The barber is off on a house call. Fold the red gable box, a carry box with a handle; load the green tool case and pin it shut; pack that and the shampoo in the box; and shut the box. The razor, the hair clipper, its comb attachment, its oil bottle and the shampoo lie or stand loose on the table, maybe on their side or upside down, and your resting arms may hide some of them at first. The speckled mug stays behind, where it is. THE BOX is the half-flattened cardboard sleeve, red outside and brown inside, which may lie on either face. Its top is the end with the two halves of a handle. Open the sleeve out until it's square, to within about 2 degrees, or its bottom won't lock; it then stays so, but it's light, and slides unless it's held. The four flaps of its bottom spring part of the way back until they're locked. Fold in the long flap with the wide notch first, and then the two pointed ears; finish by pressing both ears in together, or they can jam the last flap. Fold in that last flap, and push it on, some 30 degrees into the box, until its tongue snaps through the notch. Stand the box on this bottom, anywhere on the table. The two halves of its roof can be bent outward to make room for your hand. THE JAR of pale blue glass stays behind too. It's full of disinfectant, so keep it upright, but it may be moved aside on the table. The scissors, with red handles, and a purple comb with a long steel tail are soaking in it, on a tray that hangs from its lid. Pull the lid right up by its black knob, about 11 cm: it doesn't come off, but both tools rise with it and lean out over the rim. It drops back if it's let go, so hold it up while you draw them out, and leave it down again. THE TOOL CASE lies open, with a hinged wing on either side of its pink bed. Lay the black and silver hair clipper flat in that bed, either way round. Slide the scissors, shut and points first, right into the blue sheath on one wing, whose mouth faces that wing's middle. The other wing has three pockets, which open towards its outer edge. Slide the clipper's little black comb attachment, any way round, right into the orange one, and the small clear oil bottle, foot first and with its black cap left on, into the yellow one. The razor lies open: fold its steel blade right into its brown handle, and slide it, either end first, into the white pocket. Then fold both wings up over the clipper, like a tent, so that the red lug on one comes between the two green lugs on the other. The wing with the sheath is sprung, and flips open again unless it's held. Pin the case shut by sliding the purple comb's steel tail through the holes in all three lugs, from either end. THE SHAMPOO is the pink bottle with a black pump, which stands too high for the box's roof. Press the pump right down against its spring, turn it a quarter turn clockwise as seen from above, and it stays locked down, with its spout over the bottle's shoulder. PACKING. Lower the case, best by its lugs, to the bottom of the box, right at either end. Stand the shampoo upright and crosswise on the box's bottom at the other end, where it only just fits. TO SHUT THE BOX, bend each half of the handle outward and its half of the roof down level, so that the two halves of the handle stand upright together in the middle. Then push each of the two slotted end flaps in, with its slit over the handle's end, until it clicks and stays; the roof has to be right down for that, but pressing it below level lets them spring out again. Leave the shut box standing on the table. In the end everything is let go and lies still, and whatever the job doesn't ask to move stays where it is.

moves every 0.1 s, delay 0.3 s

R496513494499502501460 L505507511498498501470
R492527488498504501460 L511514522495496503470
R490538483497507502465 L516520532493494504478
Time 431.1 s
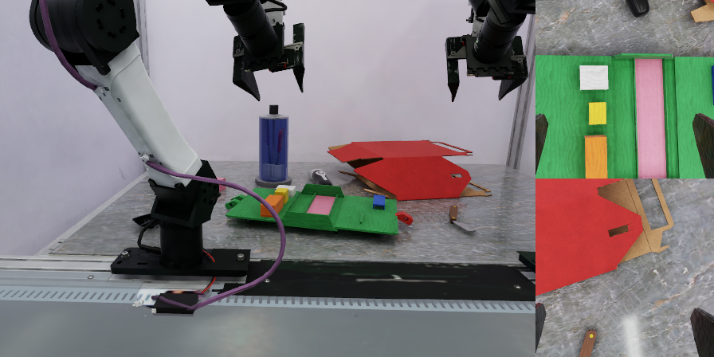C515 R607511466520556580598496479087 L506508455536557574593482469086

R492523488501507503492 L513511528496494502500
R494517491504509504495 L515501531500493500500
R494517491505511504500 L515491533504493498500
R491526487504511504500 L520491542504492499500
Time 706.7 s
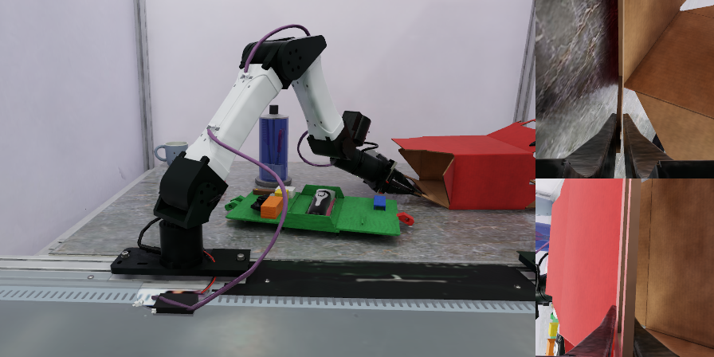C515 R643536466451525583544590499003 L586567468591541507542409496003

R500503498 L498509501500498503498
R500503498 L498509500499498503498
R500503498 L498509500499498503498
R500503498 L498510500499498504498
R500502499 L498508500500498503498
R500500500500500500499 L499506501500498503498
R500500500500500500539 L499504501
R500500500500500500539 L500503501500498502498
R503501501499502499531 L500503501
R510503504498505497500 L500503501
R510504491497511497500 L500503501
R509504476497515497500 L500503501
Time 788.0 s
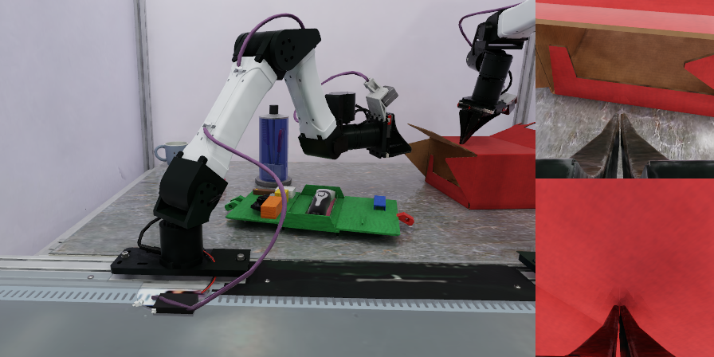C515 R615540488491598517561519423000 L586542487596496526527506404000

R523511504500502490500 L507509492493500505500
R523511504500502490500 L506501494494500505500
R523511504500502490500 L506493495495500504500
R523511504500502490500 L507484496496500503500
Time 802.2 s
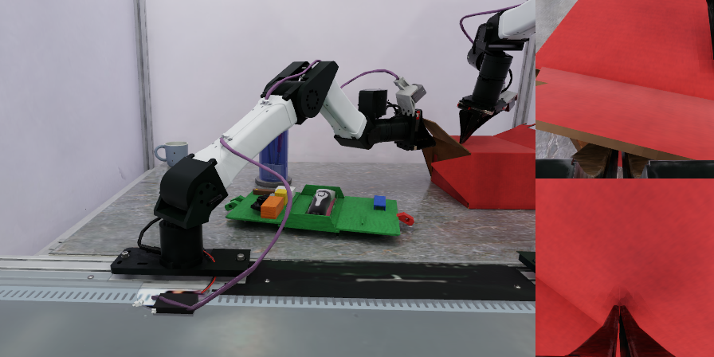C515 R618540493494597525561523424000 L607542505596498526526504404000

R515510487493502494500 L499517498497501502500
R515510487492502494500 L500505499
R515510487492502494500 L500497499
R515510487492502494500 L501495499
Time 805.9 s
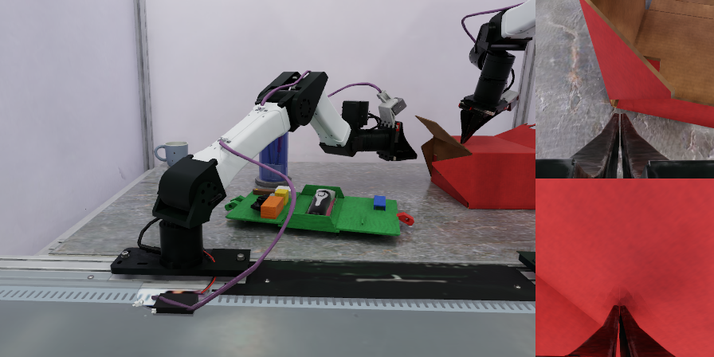C515 R618540492494596527561525425000 L599551512598503521521501402000

R515508477490502494500 L499501502
R515508477490502494500
R515508477490502494500
R515508477490502494500
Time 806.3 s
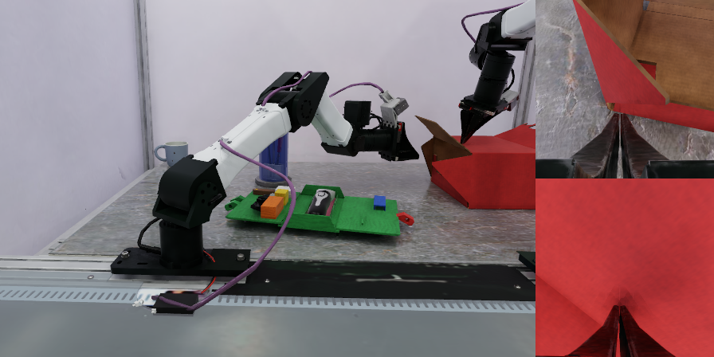C515 R618540492494596527561525425000 L600552511598503522522501402000

R515508477490502494500
R515508476490502494500
R516507475490502494500
R516507474490502494500
R515507473490501494500
R515507473490501494500
R516507474490502494500
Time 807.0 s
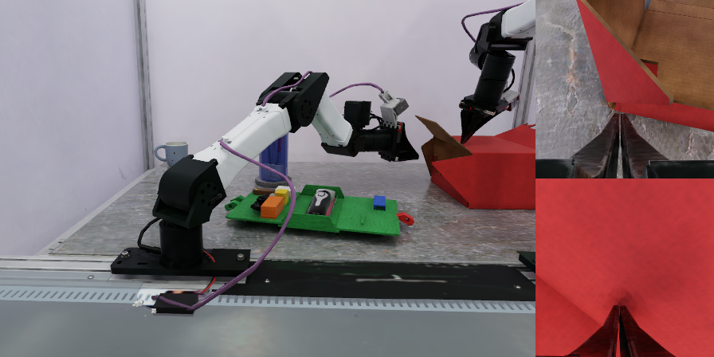C515 R618540491494596527561525424000 L600552512598503522522501402000

R516506474490501494500 L502499499
R515506474490501494500 L505499498
R515506475491501494500 L507499496500499500500
R515506476491501494500 L509501494
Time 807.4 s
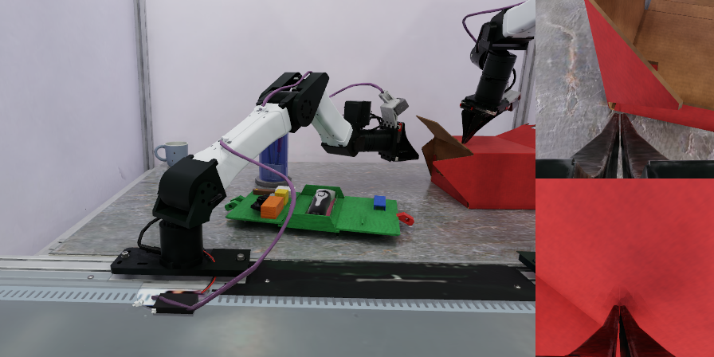C515 R617540490494596526561524424000 L600552512598503522522501402000

R515506478491501494500 L510503492
R516506480492501494500 L511503490
R516506482492501494500 L511504491500498500500
R515506483493501494500 L510504492
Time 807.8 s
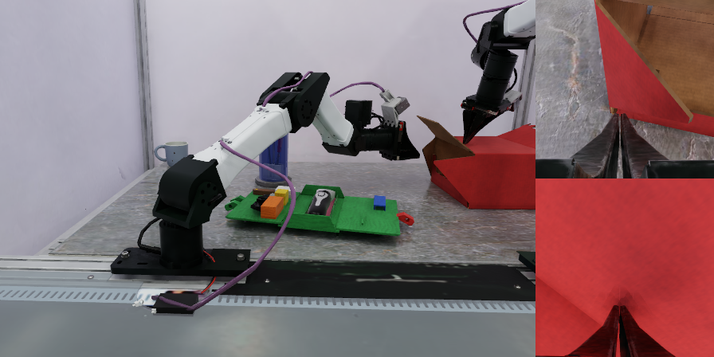C515 R617540488494597525561523424000 L601551511597503523523501403000

R515506483493501494500 L510504493500497500500
R515506484493501494500 L509505493500497500500
R516506484493501494500 L509505494500496500500
R516506485494501494500 L510505492499496500500
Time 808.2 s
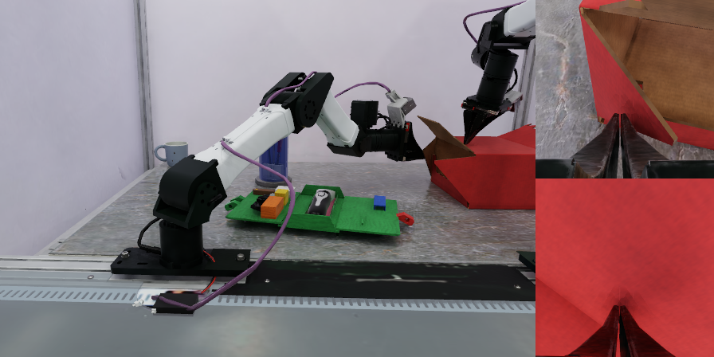C515 R617540488494597524561522424000 L604551509597503524524501403000

R516506486494501494500 L508505492
R515506487494501494500 L509506491499497500500
R515506488495501494500 L510506491499497500500
R516506488495501494500 L509506491
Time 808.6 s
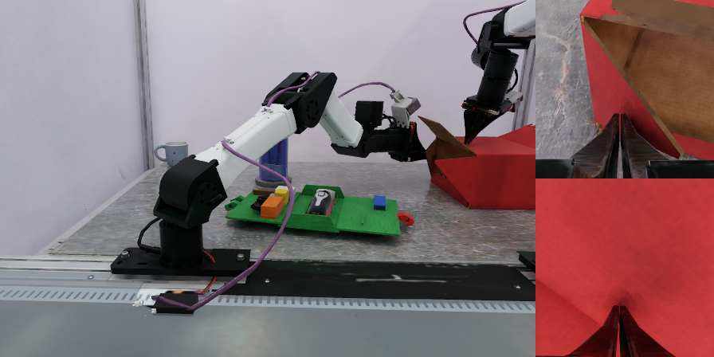C515 R617540487494597523561522423000 L606551509596503528528501404000

R515506488495501494500 L510506489499497500500
R515506488495501494500 L512506489499496500500
R516506488495501494500 L511507488
R516506488495501494500 L510506487
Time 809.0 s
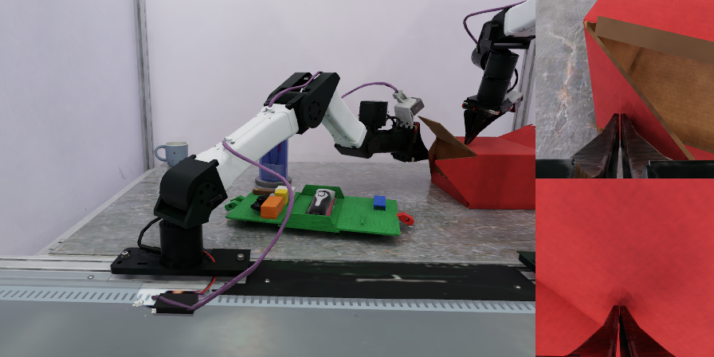C515 R617540486494597523561521423000 L607551510594503533533502406000

R515506488495501494500 L509506486
R515506488495501494500 L508507486499503500500
R516506488495501494500 L508507485499503500500
R516506488495501494500 L508507485499504500500
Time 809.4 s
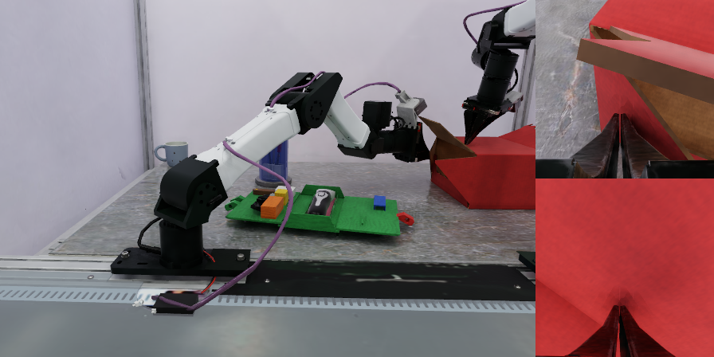C515 R617540486494597523561521423000 L608551511592503538538502408000

R515506488495501494500 L508506486499504500500
R515506489495501494500 L507506487499504500500
R515506490496501494500 L506505488499504500500
R515506492496501494500 L505504491499503500500
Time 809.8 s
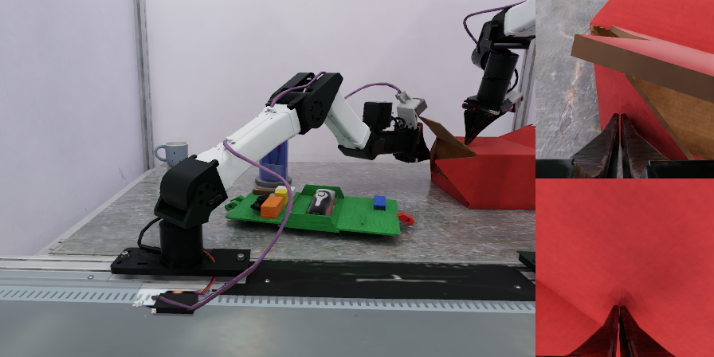C515 R617540486494597522561521423000 L608552510592503539539502408000

R515506493497501494500 L502502495
R515505494497501494500 L499498501
R515505494497501494500 L496498505
R515505495498501494500 L495498507
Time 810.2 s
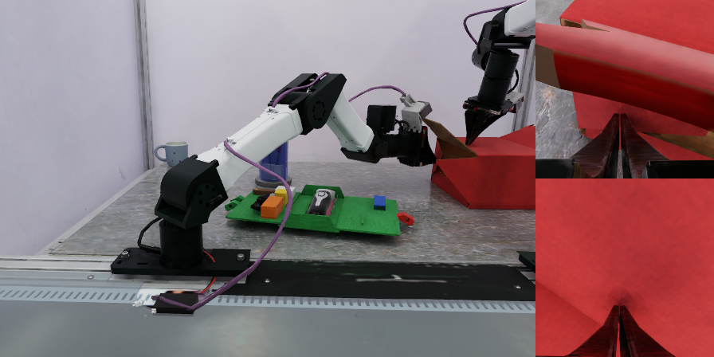C515 R617540485494598520561520423000 L610553506593504536536502407000

R515505495498501494500 L494498508
R515505495498501494500 L495498508
R515505495498501494500 L495498508
R515505496498501494500 L496498507
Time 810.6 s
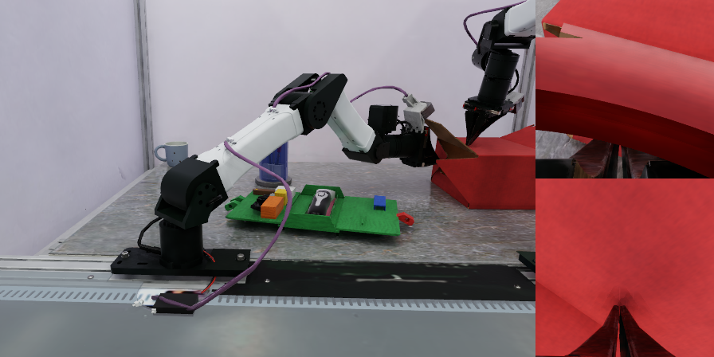C515 R617540484494598520561519423000 L611553505594504534534501406000

R515505496498501494500 L496498506
R515505496498501494500 L498498504
R515505496498501494500 L498498504
R515505496498501494500 L498498504
R515505496498501494500 L498498504
R515505496498501494500 L499498503
R515505496498501494500 L499498502
R515505497499501494500 L500498501
R515505497499501494500
R515505498499501494500
R515504499499501494500
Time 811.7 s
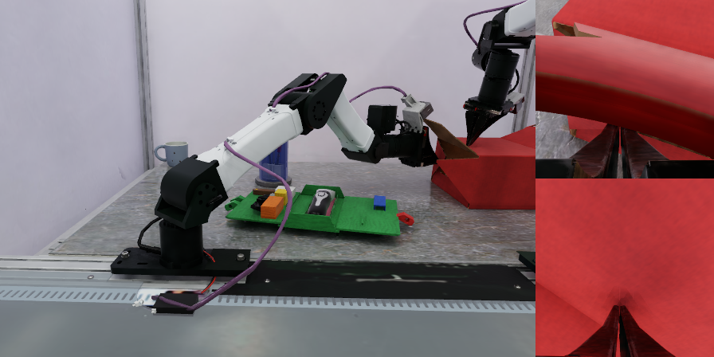C515 R617540484494598519561519423000 L610553505594504534534501406000

R515503500499501494500
R515503500499501494500
R515502501499501494500
R515501502499501494500
R515500503499501494500
R515499505500501494500
R515499506500501494500
R515499506501501494500
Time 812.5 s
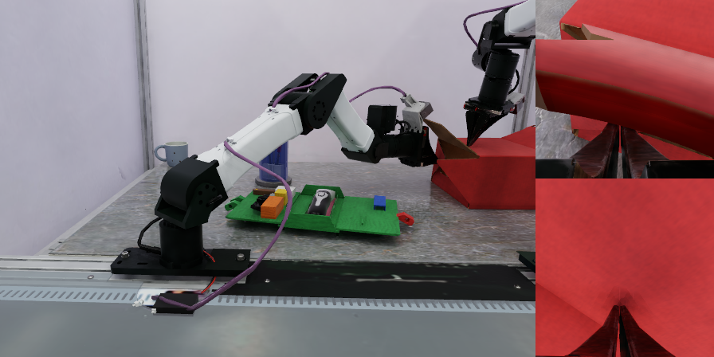C515 R617540483494598518561518423000 L610553506594504535535501406000

R515498506501501494500
R515498505502501494500
R515498506502501494500
R515498506502501494500
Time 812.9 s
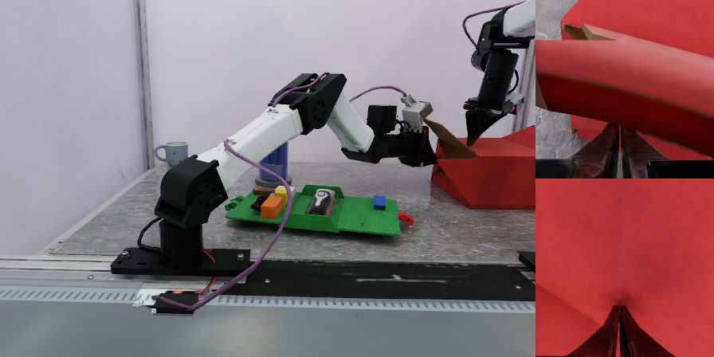C515 R617540483494598516561517422000 L610553506594504535535501406000

R515498506502501494500
R515498506502501494500
R515498506502501494500
R515498506502501494500
R515498506502501494500
R515498507502501494500
R515497507502501494500
R515496508502501494500
R515495509503501494500
R515495509503501494500
R515494510503501494500
R515493511503501494500
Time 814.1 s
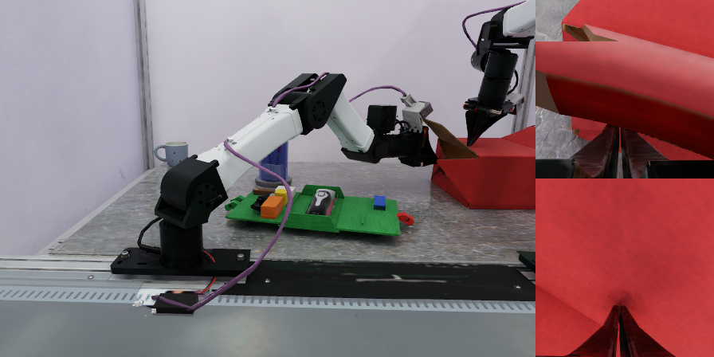C515 R617540483494599515561516422000 L610553506594503535535501406000

R515492512504501494500
R515492511504501494500
R515492510505501494500
R515492510505501494500
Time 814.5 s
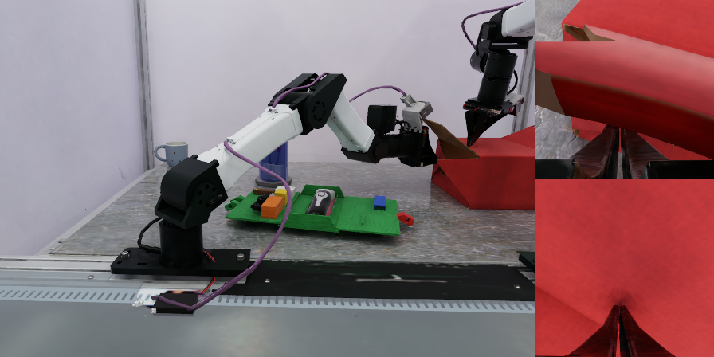C515 R617540483494599513561514422000 L610553506594503535535501406000

R515492510505501494500
R515492510505501494500
R515492511506501494500
R515492511506501494500
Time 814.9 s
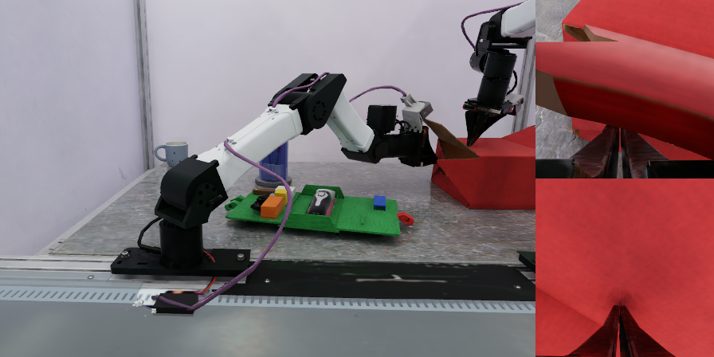C515 R617540483494599513561514422000 L610553506594503535535501406000

R515492511506501494500
R515492510505501494500
R514492510505501494500
R514492512505501494500
R514493513505502494500
R513493515506502495500
R511493516506502495500
R511493517506502496500
R511493519506502496500
R510493519507502496500
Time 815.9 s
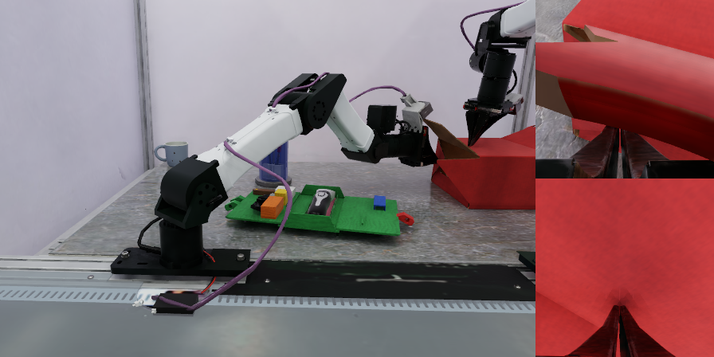C515 R618540484495599511562512422000 L610553506594503535535501406000

R509493520507502496500
R509493521508502497500
R509493522508502497500
R508493520508502497500
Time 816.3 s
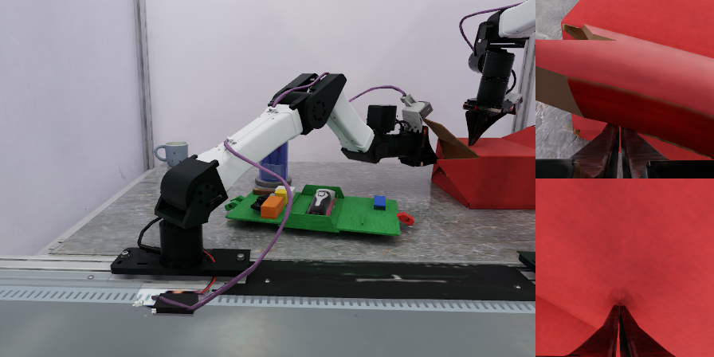C515 R619540484496599510562510422000 L610553506594503535535501406000

R508493519508502497500
R508493517508502497500
R508493517508502497500
R508493517508502497500
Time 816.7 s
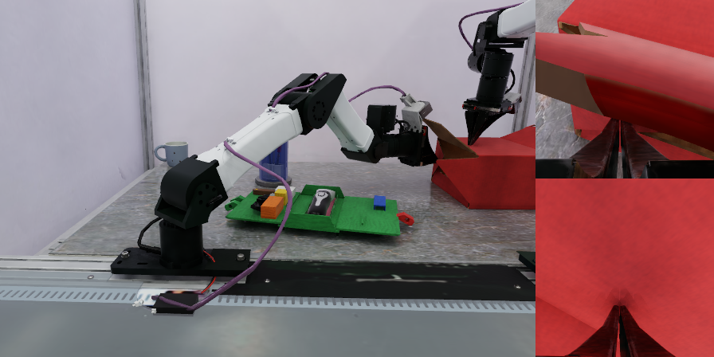C515 R619540486496599510562510422000 L610553506594503535535501406000

R508493517508502497500
R507494516508502497500
R506494515507502498500
R505494513507502499500
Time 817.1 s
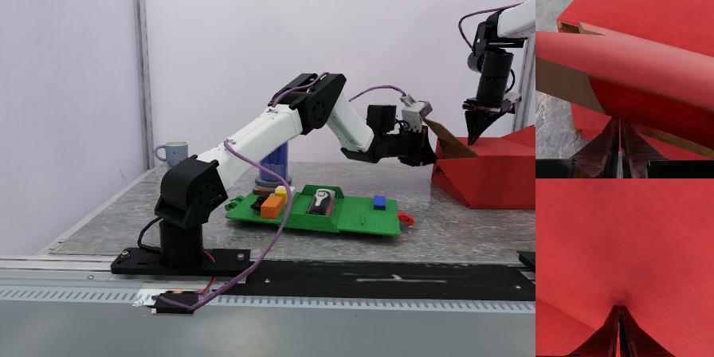C515 R619540486497599510562510422000 L610553506594503535535501406000

R505494512506502499500
R503495508504501500500
R501495504
R498496500
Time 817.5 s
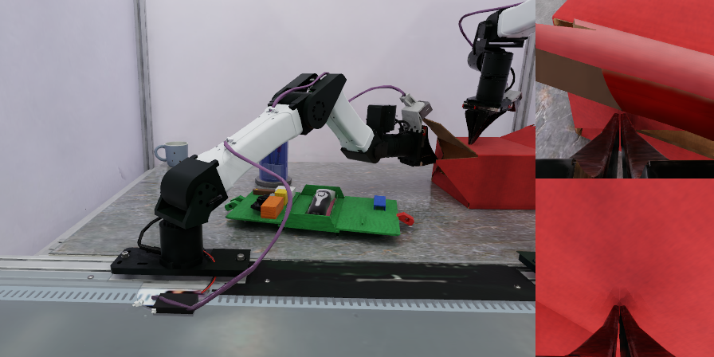C515 R621540489500599515562512422000 L610553506594503535535501406000

R495496497
R494496496
R494496497
R494497497
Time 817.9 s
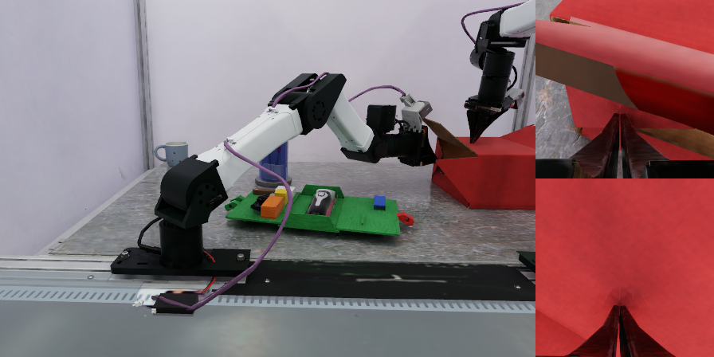C515 R623540491501599517561513422000 L610553506594503535535501406000

R495497496
R496499496
R497499496
R498500498
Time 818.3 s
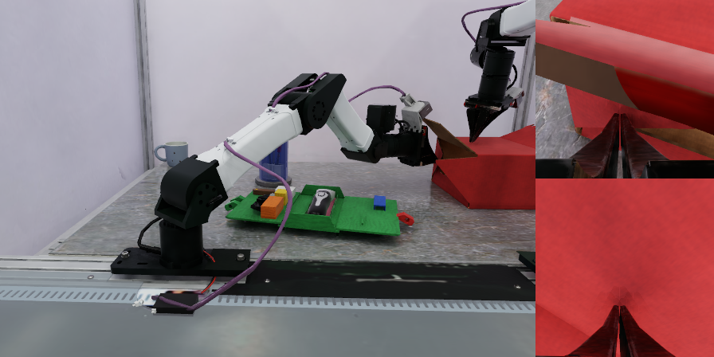C515 R622539491500598518561514422000 L610553506594503535535501406000

hold
hold
hold
R501498499506500499500
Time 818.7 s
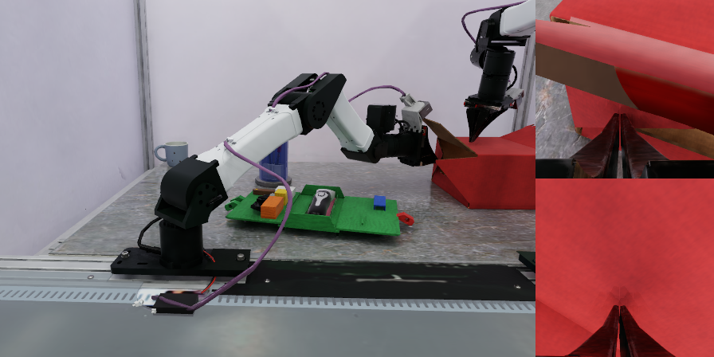C515 R622539490499599516561513422000 L610553506594503535535501406000

R502496499511500499500
R503494498516499499500
R505489500520499499500
R505487505523498499500
R506486509525498499500
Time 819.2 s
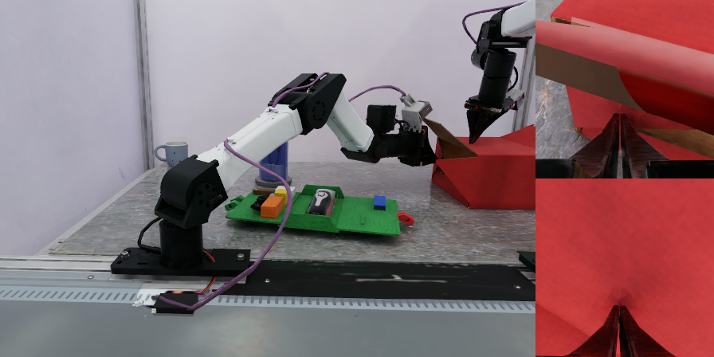C515 R622540488499598520561516422000 L610553506594503535535501406000

R507486511526498499500
R506487512526498499500
R505489513526498499500
R505490514526498499500
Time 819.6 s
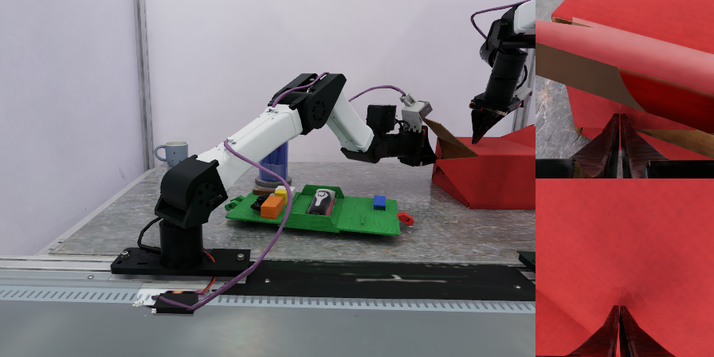C515 R622538485499593536562528426000 L610553506594503535535501406000

R505490514527498498500
R505490514527498498500
R504488515522498498500
R504489515516498498500
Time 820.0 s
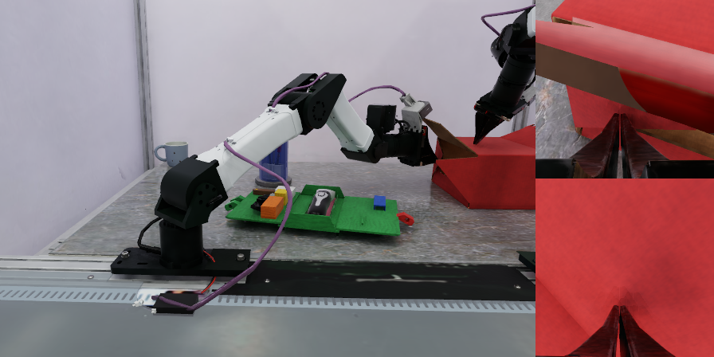C515 R622539485499586551562541433000 L610553506594503535535501406000

R505491515511499498500
R505496510508499498500
R504501506506499498500
R504504504505499498500
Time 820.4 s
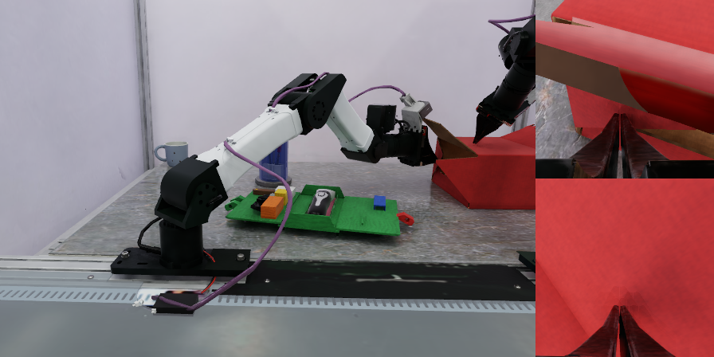C515 R622538486499579562563548439000 L610553506594503535535501406000

R504505504505499498500
R504504504505500498500
R504503504504500499500
R504504502503500499500
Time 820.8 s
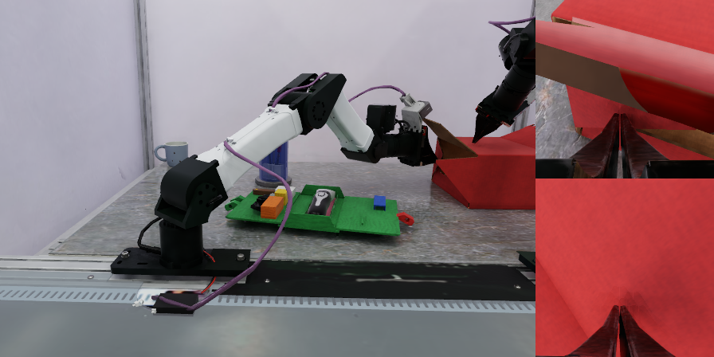C515 R622538487500577564563549440000 L610553506594503535535501406000

R503506499502500499500
R504507498501500498500
R504508497500500498500
R504510495
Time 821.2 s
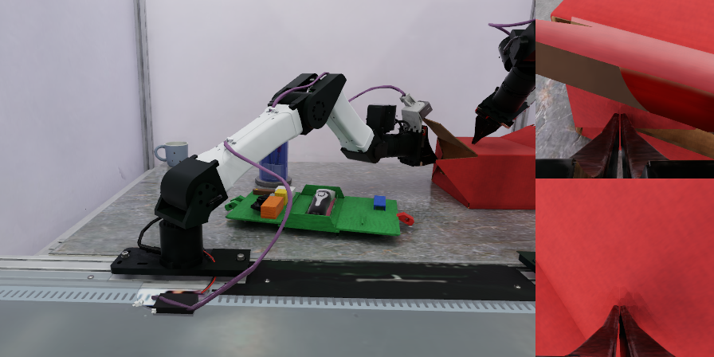C515 R622538488499576565563550441000 L610553506594503535535501406000

R504511494498500498500
R504513493497500498500
R504514492497500498500
R504515491496500498500
R504517491495500498500
R504518491495500498500
R504519491494500498500
R504521491493500498500
R505522491493500498500
R505523491492500498500
R504523491492500498500
R504523491492500498500
R505523491492500498500
R505523491492500498500
R504523491492500498500
R504523491492500498500
R505523491492500498500
R505523491492500498500
R505523491492500498500
R505523491492500498500
R505523492492500498500
R504523493492500498500
R504523494492500498500
R505523495492500498500
R505523495492500498500
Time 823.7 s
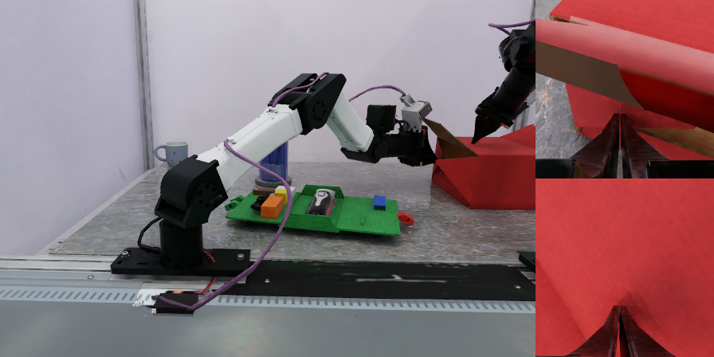C515 R622538488499576565563551442000 L610553506594503535535501406000

R504523495492500498500
R504523493492500498500 L490500495
R504523492492500498500 L480500491
R504523491492500497500 L471498486500501500500
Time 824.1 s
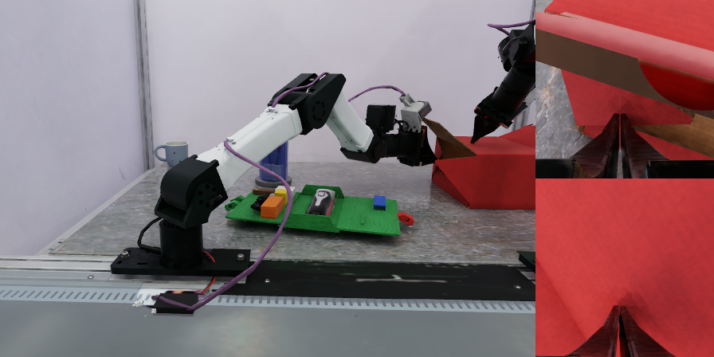C515 R622538489499576565563551442000 L610553507593503535535501406000

R504523491492500498500 L469485484502503498500
R505523491492500498500 L471470483505507496500
R504523491492500498500 L472461484507509494500
R504523491492500498500 L473459481508511493500
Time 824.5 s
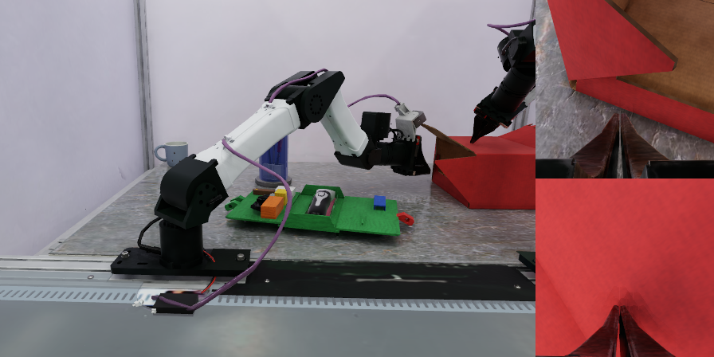C515 R622538490499576565563551442000 L604561503593510535536497407000

R504523491492500498500 L474463478508512494500
R504523491492500497500 L479470471507513495500
R505523491492500497500 L484475466506513496500
R505523491492500498500 L490478461506512496500
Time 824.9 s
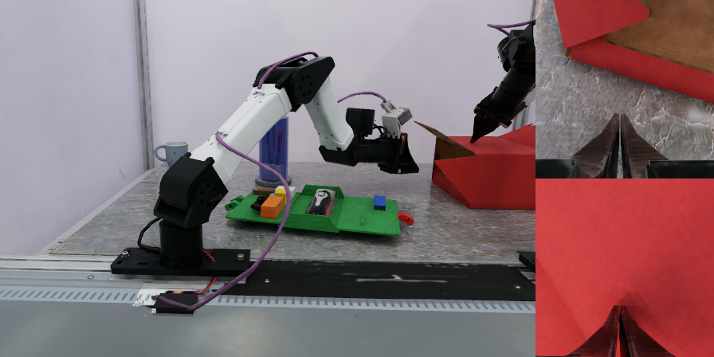C515 R622538490499576565563551442000 L594556498596509528528497404000

R505523491492500498500 L494480460506511496500
R504523491492500498500 L497480460506511496500
R504523491492500498500 L499481460506510496500
R504523491492500497500 L502482457506511496500
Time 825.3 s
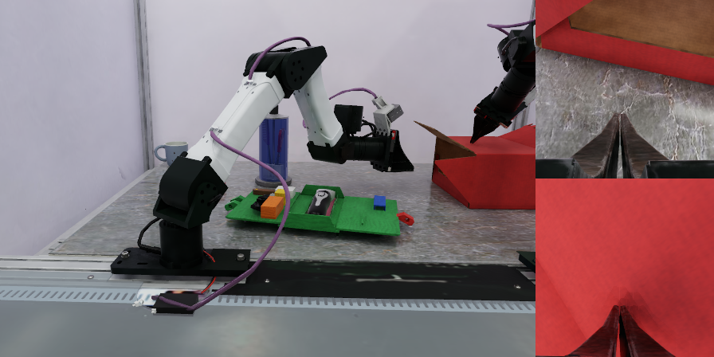C515 R622538490499576565563551442000 L589555489598508519519496402000

R504523491492500497500 L503483455505511496500
R505523491492500498500 L507485457505511496500
R505523491492500498500 L510487460505510496500
R504523491492500498500 L509488471505508497500
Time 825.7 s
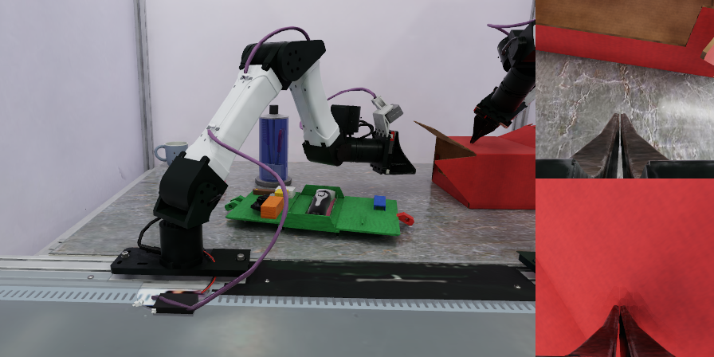C515 R622538490499576565563551442000 L588554479599507510511497401000

R504523491492500498500 L511490475504507497500
R504523491492500497500 L511491480504506497500
R504523491492500497500 L512492482504506497500
R505523491492500498500 L512493483504505497500
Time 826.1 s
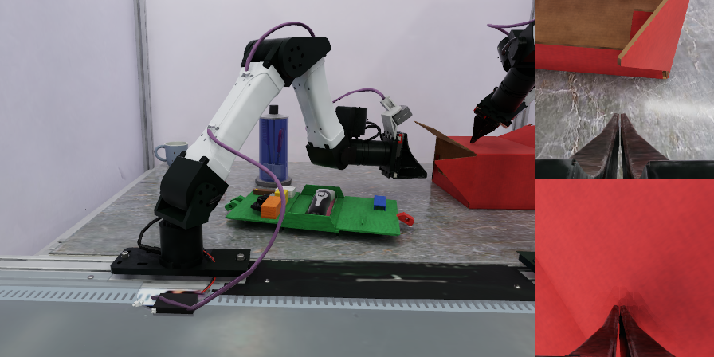C515 R622538490499576565563551442000 L591554470600506503503497400000

R505523491492500498500 L512494488503504498500
R504523491492500498500 L512495494503503498500
R504523491492500497500 L511495498503502498500
R505523491492500497500 L511498499503501498500
